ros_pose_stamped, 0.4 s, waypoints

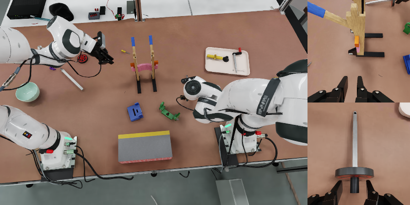R 217 -286 49, 31 -22 -92, 3 -97 24, 47. L 409 187 221, 5 -52 -85, -100 -7 -1, 21. Camera -264 -18 1050, 42 -2 -91, -8 -100 -1
right_pose: {position: {x: 0.2167, y: -0.2860, z: 0.0486}, orientation: {x: 0.980, y: 0.035, z: 0.156, w: 0.118}}
right_gripper: {position: 0.0475}
left_pose: {position: {x: 0.4089, y: 0.1869, z: 0.2213}, orientation: {x: 0.702, y: -0.659, z: 0.202, w: 0.179}}
left_gripper: {position: 0.0208}

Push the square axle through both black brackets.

right_pose: {position: {x: 0.2167, y: -0.2865, z: 0.0486}, orientation: {x: 0.980, y: 0.040, z: 0.155, w: 0.119}}
right_gripper: {position: 0.0478}
left_pose: {position: {x: 0.4089, y: 0.1869, z: 0.2213}, orientation: {x: 0.701, y: -0.660, z: 0.202, w: 0.179}}
